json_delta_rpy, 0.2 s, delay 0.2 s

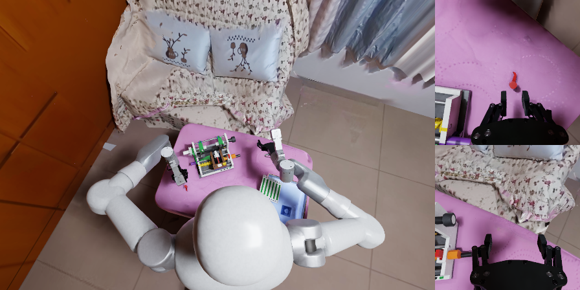R 467 -238 227, 82 9 -57, 12 -99 2, 69. L 321 222 90, -46 -18 -87, -36 93 0, 23. Camera 46 33 1262, 37 -1 -93, -7 -100 -2

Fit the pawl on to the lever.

{"right": {"position": {"x": 0.0, "y": -0.4, "z": -0.3}, "grip": 0.99}, "left": {"position": {"x": -2.5, "y": -1.1, "z": -11.4}, "rotation": {"roll": 0.0, "pitch": -0.2, "yaw": 0.1}, "grip": 0.32}}
